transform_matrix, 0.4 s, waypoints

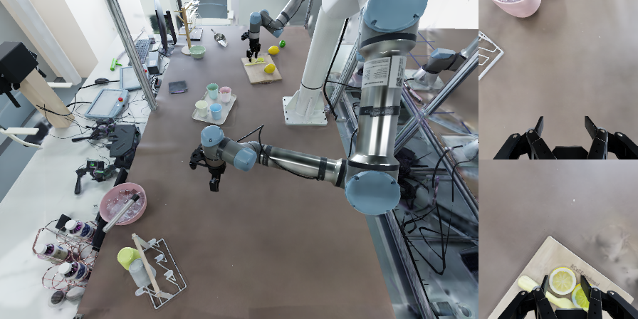R 319 -562 32, 0 0 -100, -65 -76 0, 71. L 498 635 161, 0 0 -100, -18 -98 0, 87. Camera 400 1125 1028, 1 -58 -82, -100 -2 0
right matrix: 0.761 -0.649 -0.002 0.319 -0.649 -0.761 0.002 -0.562 -0.003 0.000 -1.000 0.032; gripper: 0.071
left matrix: 0.983 -0.182 -0.004 0.498 -0.182 -0.983 0.005 0.635 -0.005 -0.004 -1.000 0.161; gripper: 0.087

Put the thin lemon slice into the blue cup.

right matrix: 0.761 -0.649 0.000 0.320 -0.649 -0.761 0.005 -0.560 -0.004 -0.003 -1.000 0.028; gripper: 0.066
left gripper: 0.088
